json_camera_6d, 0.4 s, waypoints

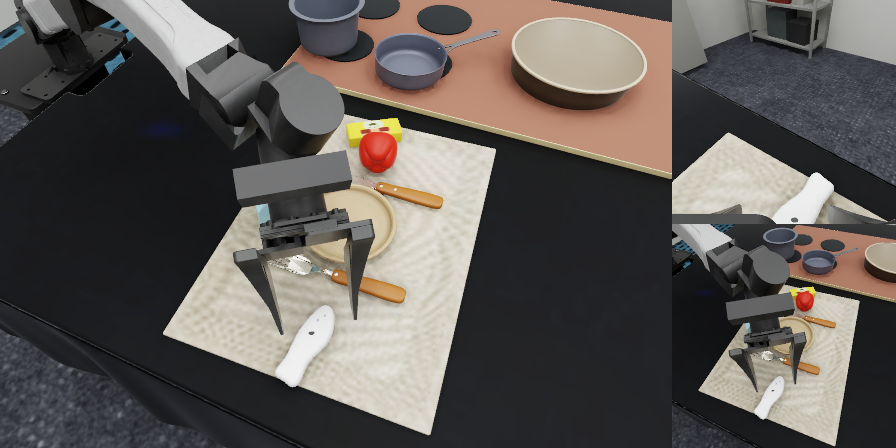R -20 96 453, 19 96 -20, -98 18 -9, 74. Camera 468, -2 -58 -82
{"arm": {"position": [-0.020, 0.096, 0.453], "rotation": [0.052, -0.216, -0.975, -0.980, 0.179, -0.092], "gripper": 0.074}}

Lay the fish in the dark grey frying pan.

{"arm": {"position": [-0.023, 0.123, 0.468], "rotation": [0.063, -0.202, -0.977, -0.984, 0.154, -0.095], "gripper": 0.073}}
